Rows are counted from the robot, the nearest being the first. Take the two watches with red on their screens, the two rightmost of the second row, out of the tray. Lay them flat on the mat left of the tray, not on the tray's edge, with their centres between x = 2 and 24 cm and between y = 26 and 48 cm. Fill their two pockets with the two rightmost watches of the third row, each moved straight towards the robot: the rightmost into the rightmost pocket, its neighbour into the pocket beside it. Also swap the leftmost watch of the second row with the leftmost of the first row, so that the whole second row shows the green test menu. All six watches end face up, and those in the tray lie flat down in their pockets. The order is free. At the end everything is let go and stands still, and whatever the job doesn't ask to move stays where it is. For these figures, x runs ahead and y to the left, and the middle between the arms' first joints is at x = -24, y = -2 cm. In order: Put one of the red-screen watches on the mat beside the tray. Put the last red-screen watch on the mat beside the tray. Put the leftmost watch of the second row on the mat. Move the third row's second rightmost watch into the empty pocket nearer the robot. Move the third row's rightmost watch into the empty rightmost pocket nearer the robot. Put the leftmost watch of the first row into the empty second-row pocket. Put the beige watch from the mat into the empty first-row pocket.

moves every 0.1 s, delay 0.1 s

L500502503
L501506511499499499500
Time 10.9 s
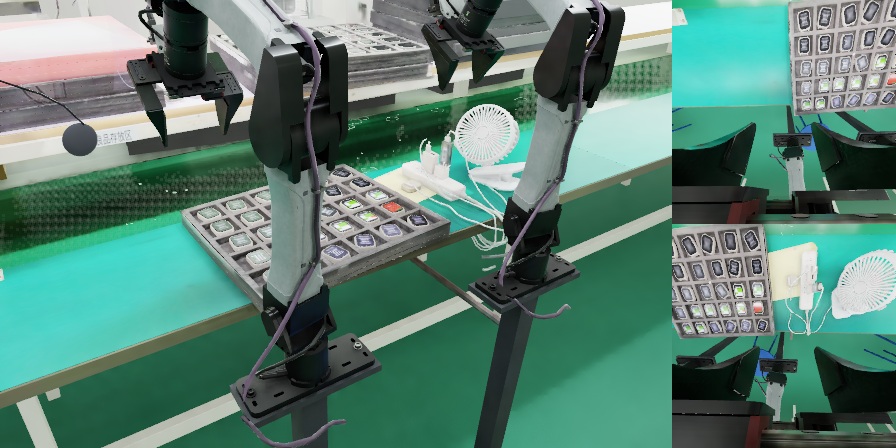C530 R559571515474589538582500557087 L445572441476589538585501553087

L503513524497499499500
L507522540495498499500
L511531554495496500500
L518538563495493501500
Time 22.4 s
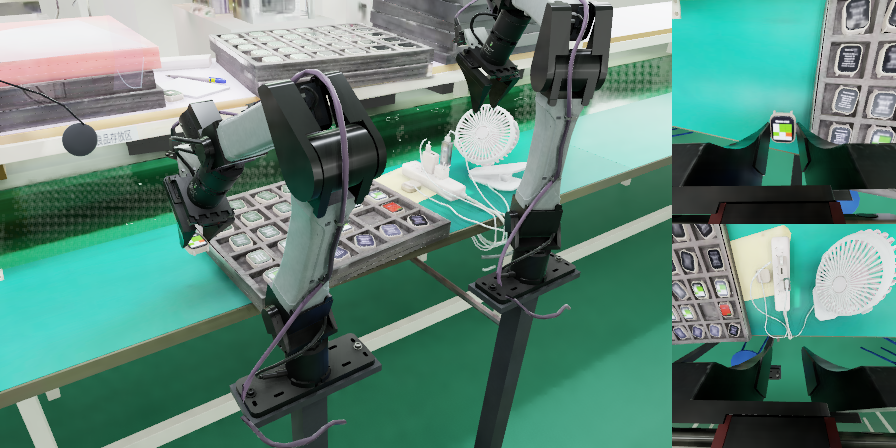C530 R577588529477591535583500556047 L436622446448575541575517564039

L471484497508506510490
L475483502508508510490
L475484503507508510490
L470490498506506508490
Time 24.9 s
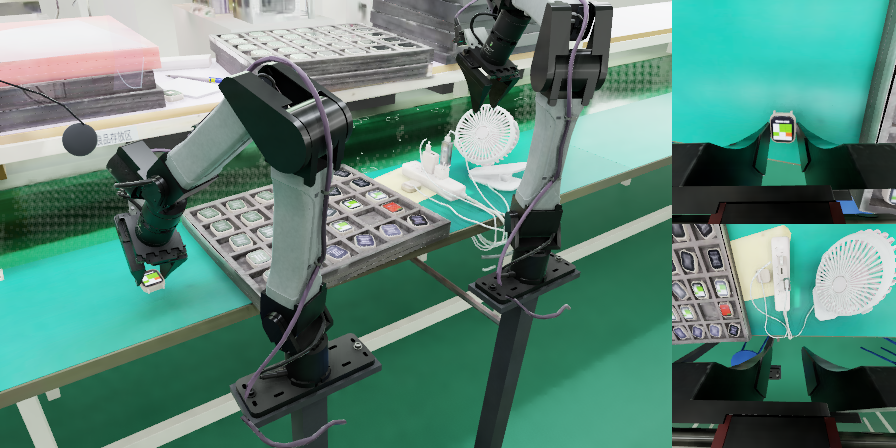C530 R577588529477591535583500556047 L418634436453579540578516560039

L497492504502501502490
L499494503
L499494502
L499495501
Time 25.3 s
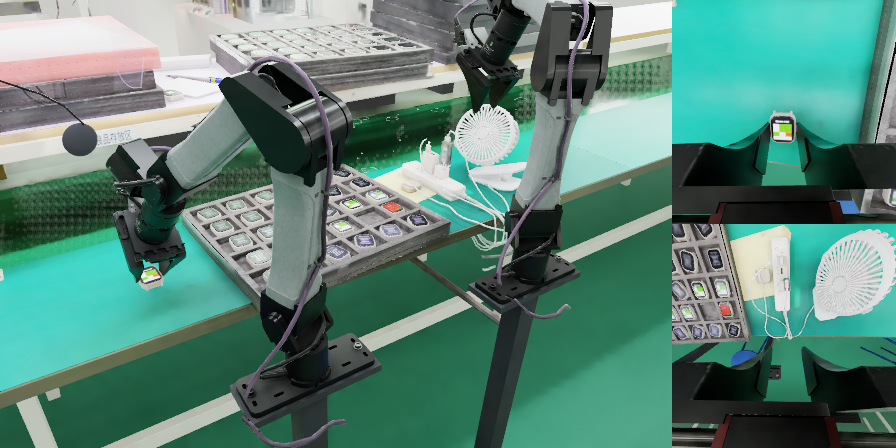C530 R577588529477591535583500556047 L418633437453577542579516560039

L499496500
L499498499
L500500499
hold
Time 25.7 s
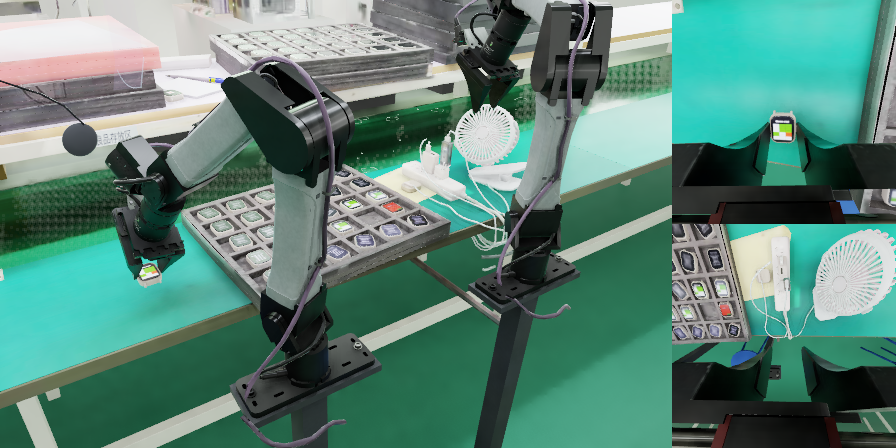C530 R577588529477591535583500556047 L417632437452577542578516560039

hold
L502509498498500497490
L504517497497500495490
L506526496495500492490
L508534495493500490490
L508534495493500490490
L508529495494500491490
L506521496496500494490
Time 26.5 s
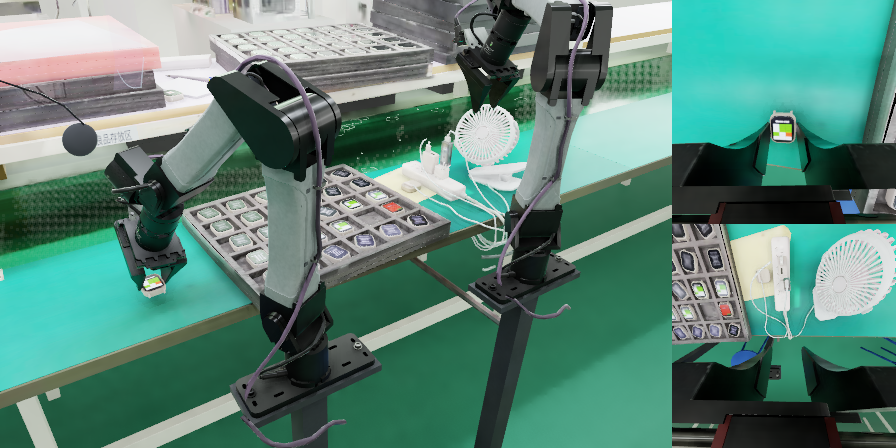C530 R577588529477591535583500556047 L418638436456581539579514559039

L505517496497500495490
L504514496497500496514
L504513497497500496513
L505513497497500496510
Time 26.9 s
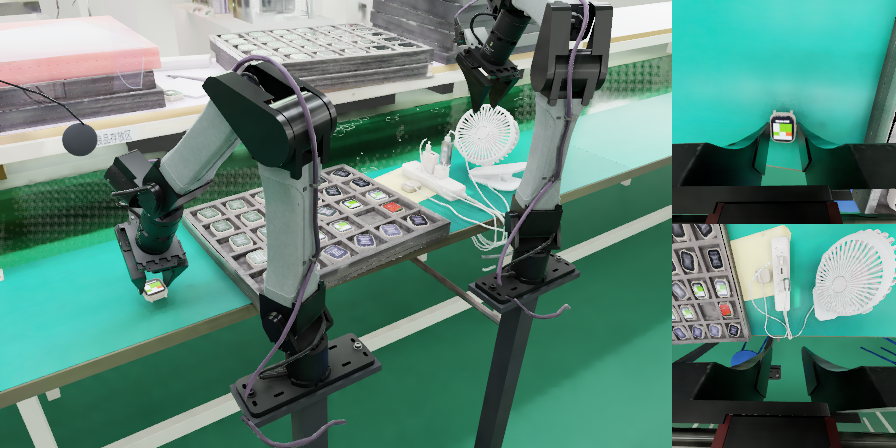C530 R577588529477591535583500556047 L419639436458582539580513559046

L505513497497500496500
L501489499501500501500
L496463502505500507500
L496451502505500508500
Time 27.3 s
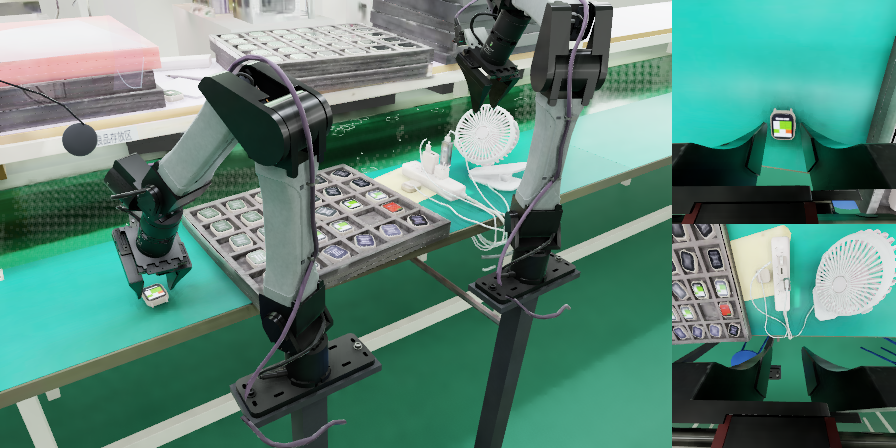C530 R577588529477591535583500556047 L419640436458583538580513559051

L498447502504500506500
L503468499
L509490494498500497500
L513503491497500495500
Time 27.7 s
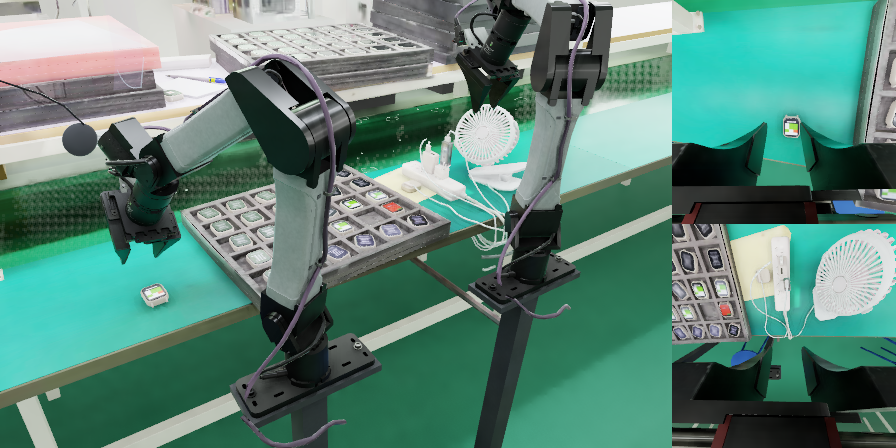C530 R577588529477591535583500556047 L415625439450575543578517560051

L512504492497500496500
L510502494498500497500
L509501494
L507500495
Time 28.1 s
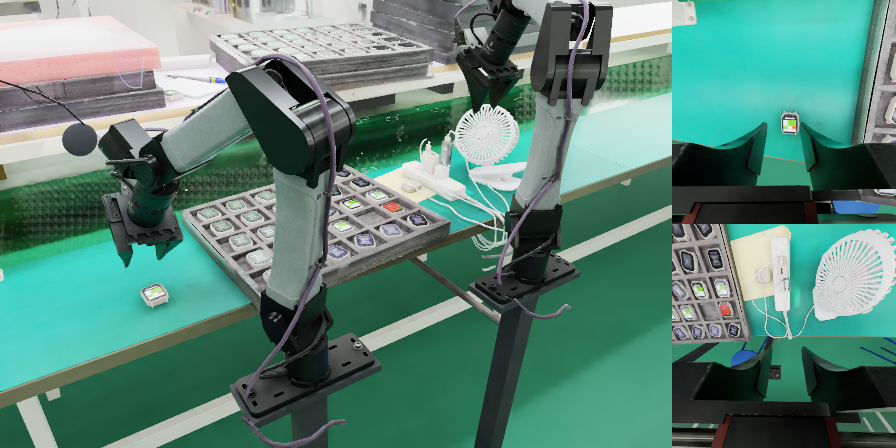C530 R577588529477591535583500556047 L416626438452577542579516560051

L505500497
L504501498
L502502498
L502502499
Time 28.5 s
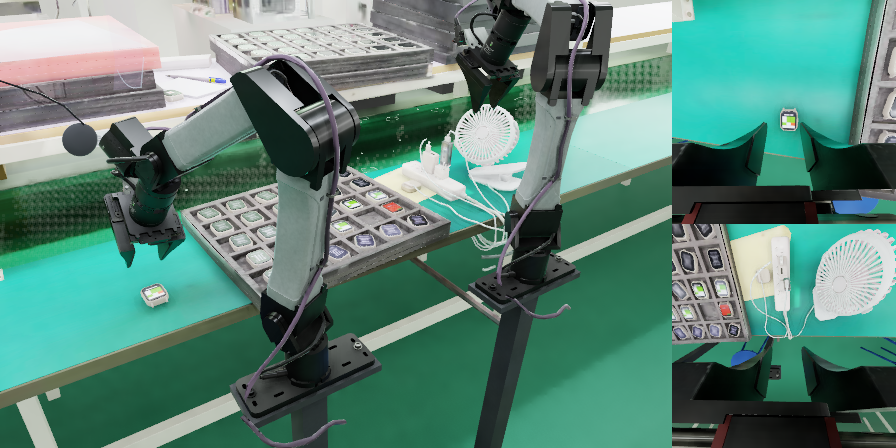C530 R577588529477591535583500556047 L417625437453578542579516560051

L501502499
L501502499
L501502499
hold
hold
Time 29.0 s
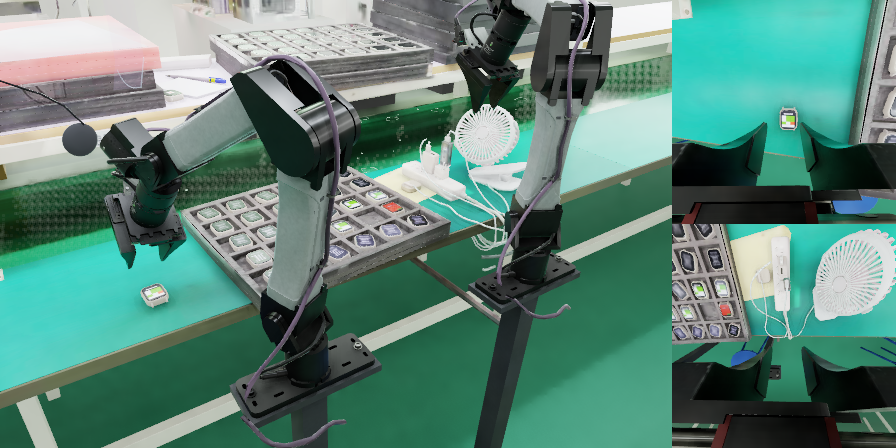C530 R577588529477591535583500556047 L418626437453578541579516560051

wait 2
L500500502
L501499509500499499500
L504499518499499498500
L508498530498499496500
L511497542497497495500
L513497551496495494500
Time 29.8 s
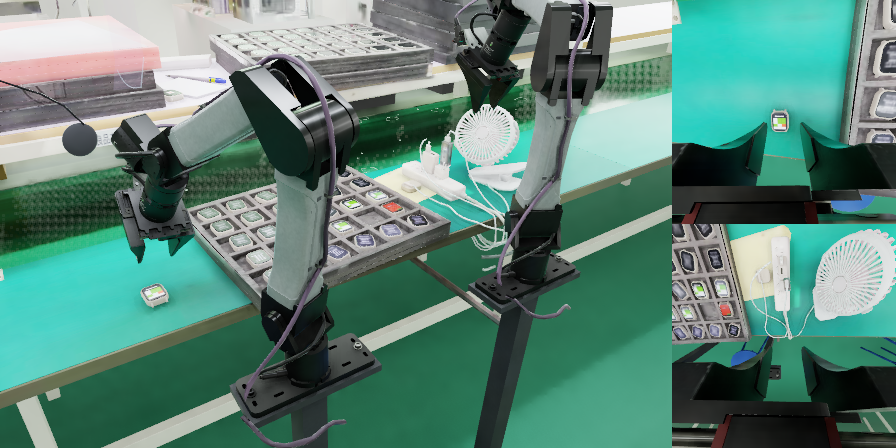C530 R577588529477591535583500556047 L421625443456579543581514557051

L521500557495493494500
L530502561494491494500
L539503563493490495500
L548504565493489497500
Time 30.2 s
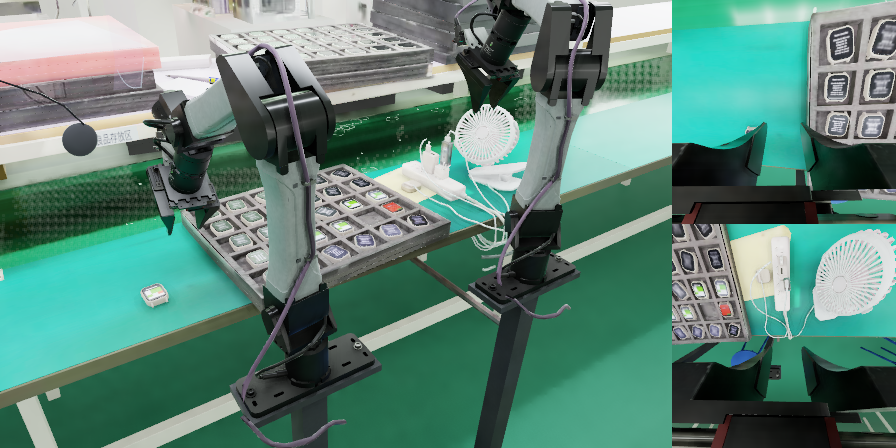C530 R577588529477591535583500556047 L430624464461582541583512555051

L557506564493489500500
L567508561494488502500
L576509556495488505500
L582510549497488507500
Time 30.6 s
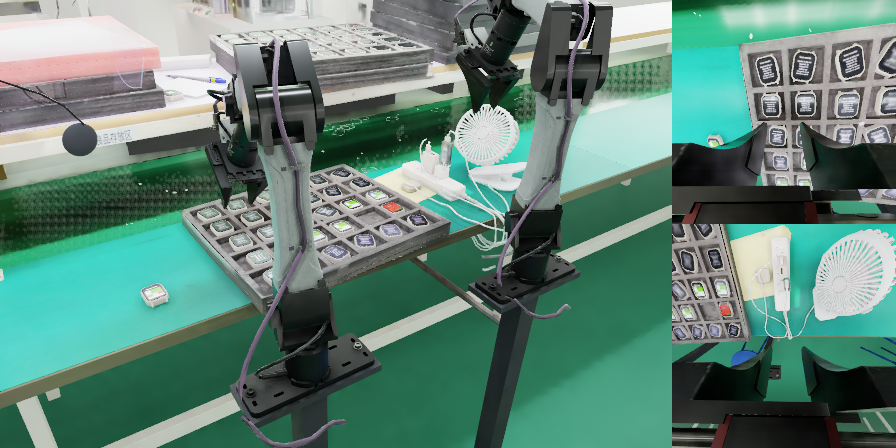C530 R577588529477591535583500556047 L452623488462584538583513554051

L586511541499489509500
L588512533501490510500
L588512524504490511500
L585512516506491512500
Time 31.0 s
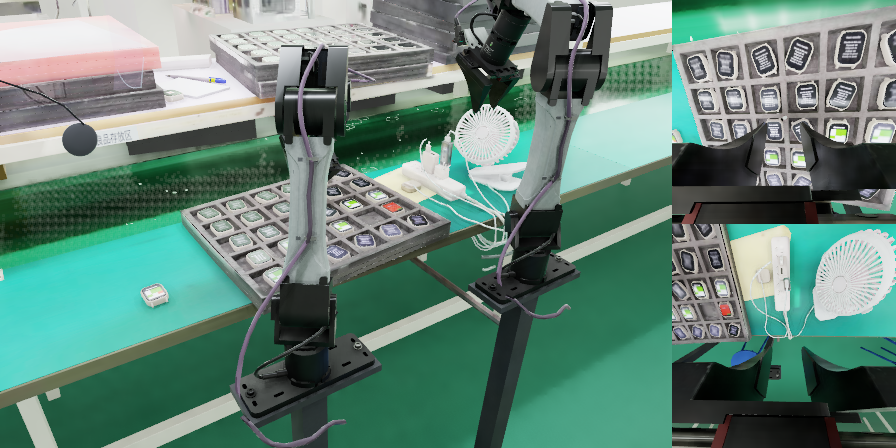C530 R577588529477591535583500556047 L486625505457581540582516554051

L579512507507492512500
L571512502508493512500
L559512498508494511500
L547511495507494510500
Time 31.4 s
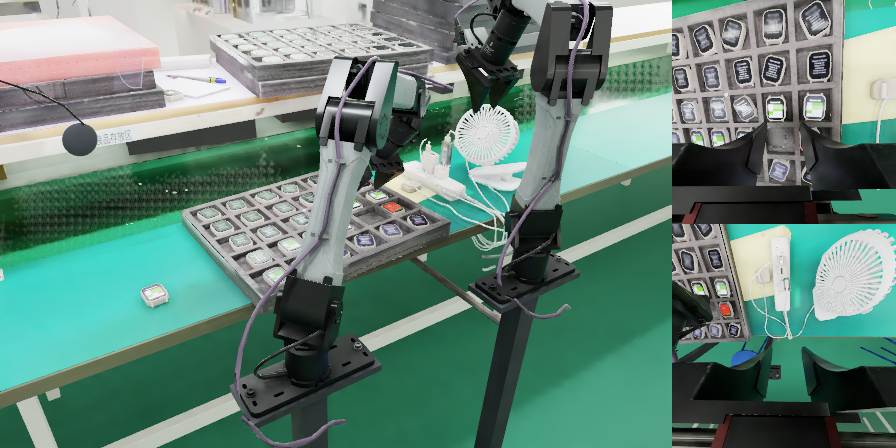C530 R577588529477591535583500556047 L517626509453574548582516555051

L532510495506495509500
L516509496504495508500
L501509498502495508500
L494509500501495507500
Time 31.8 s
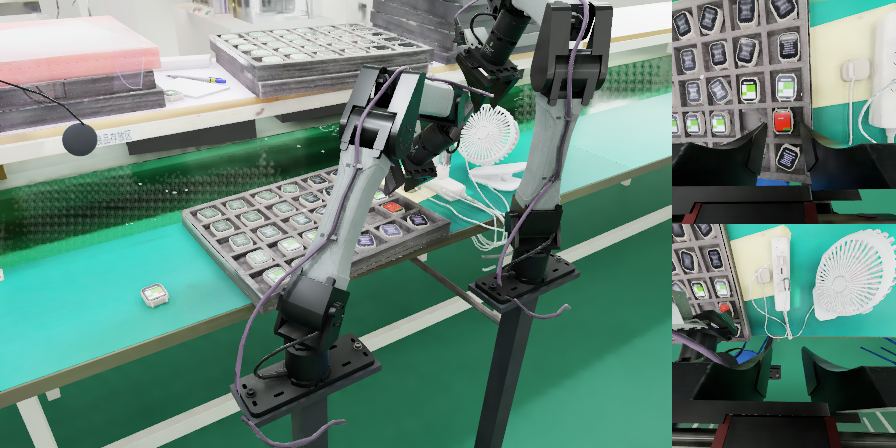C530 R577588529477591535583500556047 L531627507451570553582515556051

L492509501500496507500
L493510501499496507500
L494510501499497507500
L494510500499497507500
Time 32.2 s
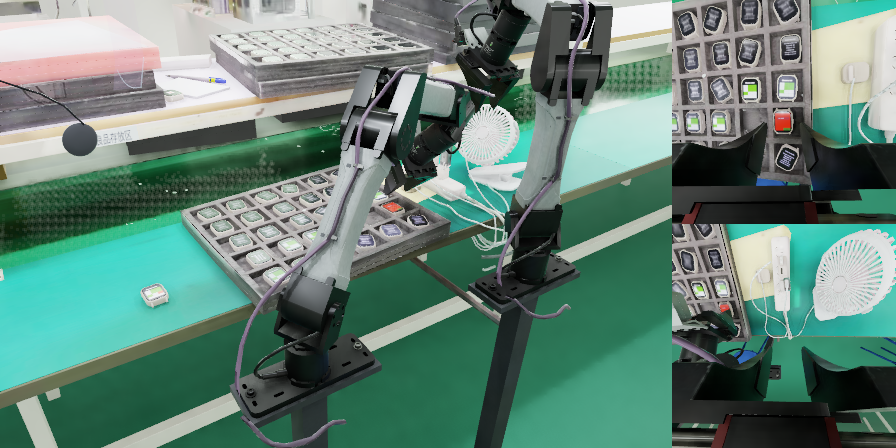C530 R577588529477591535583500556047 L531627508450569553580514558051

L494510498498498506500
L496506498499499504500
hold
L501498501
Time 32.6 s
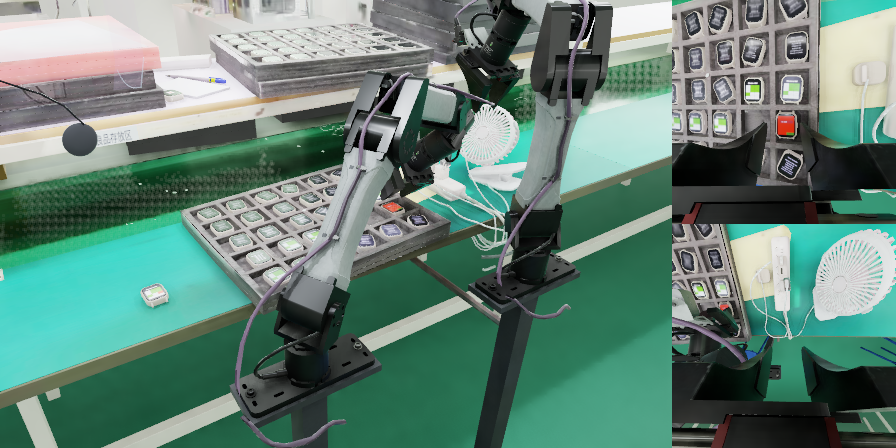C530 R577588529477591535583500556047 L529630507445567550578520559051

L502498501
L502499500
hold
hold
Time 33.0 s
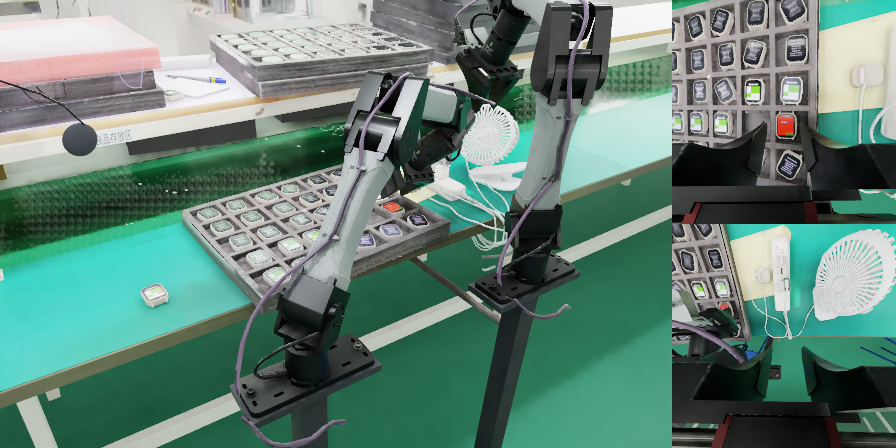C530 R577588529477591535583500556047 L529629508445566551578520560051

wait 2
L501505500
L501509501
L500515502501501500500
L500521503502501500500
L499527502
L500526504504501499500
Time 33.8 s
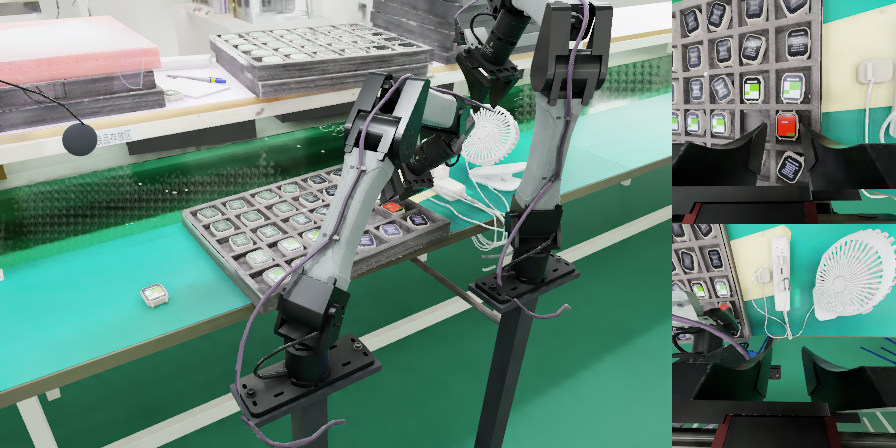C530 R577588529477591535583500556047 L528633507444566550578521559051

L503518505504501499500
L503511502
L503508503
L503507503501500497500
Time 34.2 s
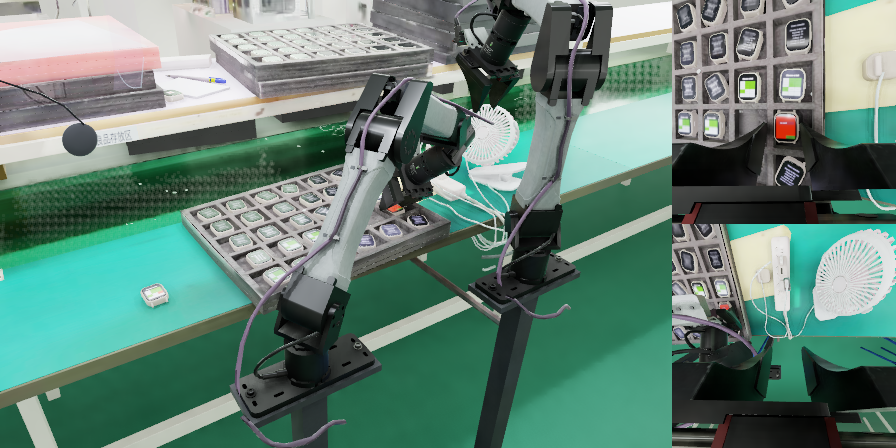C530 R577588529477591535583500555047 L528636506443564552578521559051

L516503509509501496482
L527499515516502495482
L529498516517502494484
L530496518516502492484
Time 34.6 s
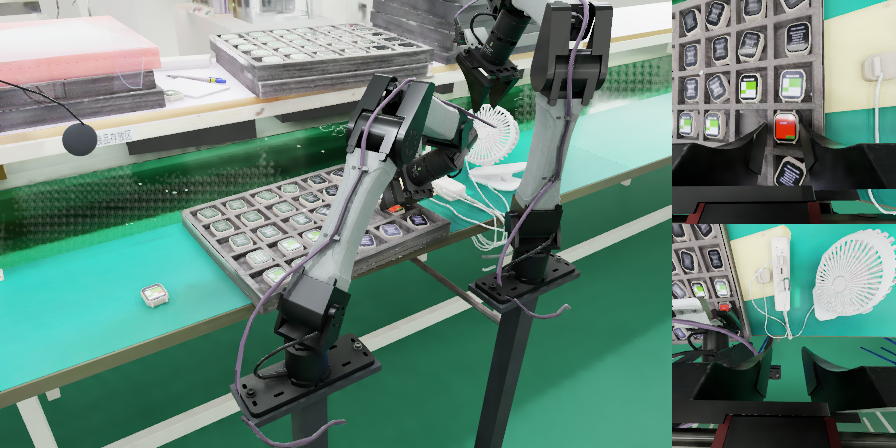C530 R577588529477591535583500555047 L530636507442560555578521559043

L522496516512501491500
L513496513509500493500
L513495513509500493500
L508499510505499492514
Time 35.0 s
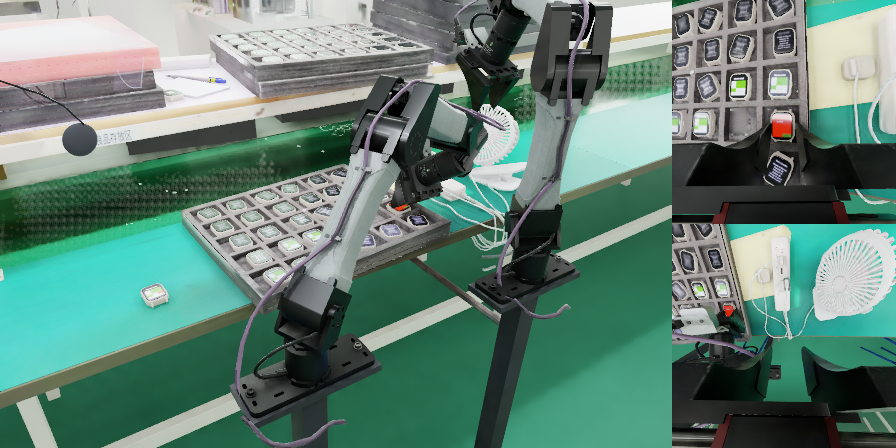C530 R577588529477591535583500555047 L534635508444558559579517559037

L503503508501499491508
L504503508501499491506
L504506507498499488500
L503508505496499488500
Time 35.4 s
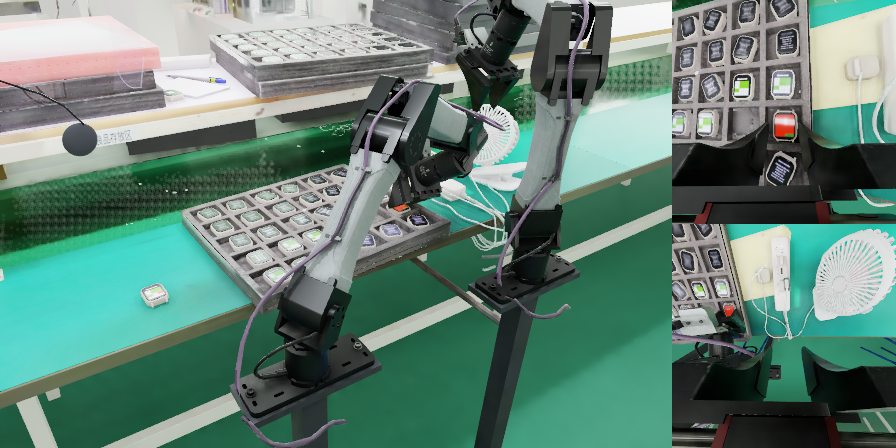C530 R577588529477591535583500555047 L533635507443558558579519559046

L501510503494499488500
L500510502495499489500
L499511501495499490500
L498512500494499490500
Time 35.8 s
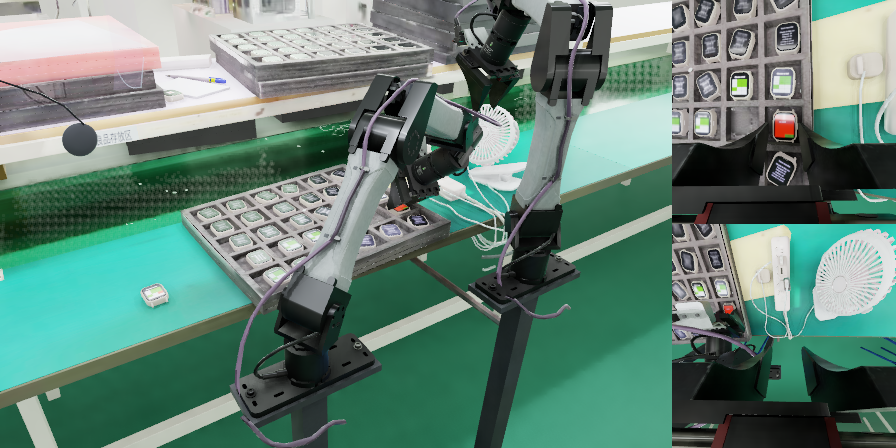C530 R577588529477591535583500555047 L532636507445563555579517559045

L498513500494499490500
L499510501495499491500
L501507502496499491500
L501505502497499492500
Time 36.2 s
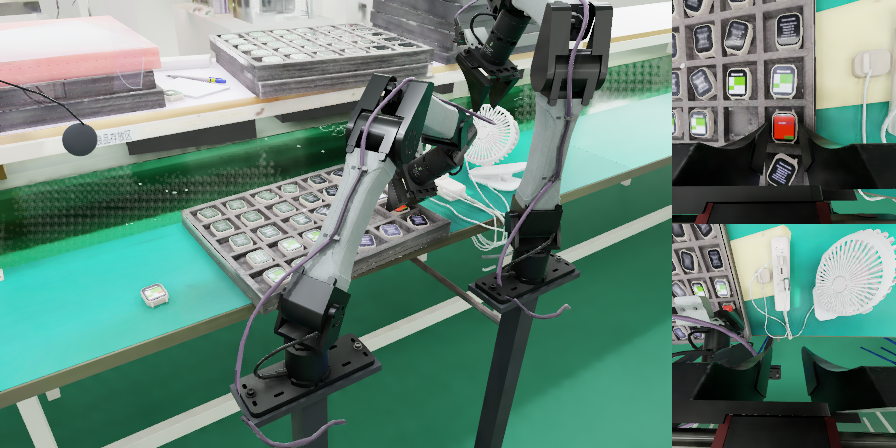C530 R577588529477591535583500555047 L532637507448567553579515559045

L502504502497499493500
L502504502498499494482
L502504502498500494482
L500504502499500495488
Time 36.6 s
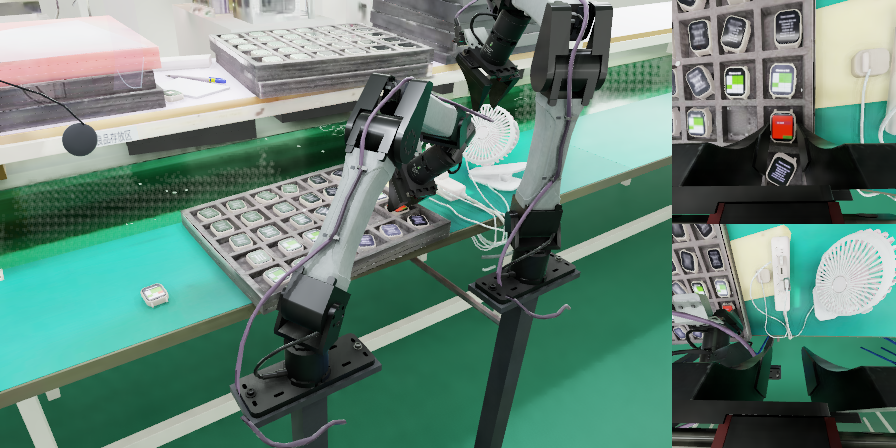C530 R577588529477591535583500555047 L532637507449569552579514559039

L500504502499500496489
L500504502498500496489
L500504501498500496490
L500504501498500496490
L500504501499500497490
L499503501
